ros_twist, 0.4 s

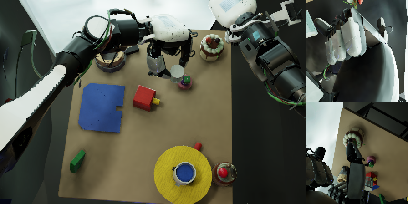R 643 -172 122, 9 39 -92, -85 -45 -28, 49, tips 42 110 67, 46 37 74, 22 75 5, 35 74 -9, 46 75 -28. L 514 -50 98, -69 -55 -47, 64 -77 -4, 30, tips 39 -101 72, 39 -45 74, 22 -73 14, 36 -74 -2, 50 -73 -16. Camera 174 10 870, 31 -1 -95, 5 -100 3

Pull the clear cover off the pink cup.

right_twist: {linear: {x: 0.037, y: 0.004, z: 0.031}, angular: {x: 0.58, y: 0.51, z: -0.63}}
right_gripper: {position: 0.055}
right_thumb: {thumb_x: 0.000, thumb_y: 0.000, thumb_z: 0.000}
right_index: {index_x: 0.000, index_y: 0.000, index_z: 0.000}
right_middle: {middle_x: 0.000, middle_y: 0.000, middle_z: 0.000}
right_ring: {ring_x: 0.000, ring_y: 0.000, ring_z: 0.000}
right_little: {little_x: 0.000, little_y: 0.000, little_z: 0.000}
left_twist: {linear: {x: -0.040, y: -0.151, z: -0.076}, angular: {x: 0.00, y: 0.01, z: -0.03}}
left_gripper: {position: 0.000}
left_thumb: {thumb_x: 0.000, thumb_y: 0.000, thumb_z: 0.000}
left_index: {index_x: 0.000, index_y: 0.000, index_z: 0.000}
left_middle: {middle_x: 0.000, middle_y: 0.000, middle_z: 0.000}
left_ring: {ring_x: 0.000, ring_y: 0.000, ring_z: 0.000}
left_little: {little_x: 0.000, little_y: 0.000, little_z: 0.000}
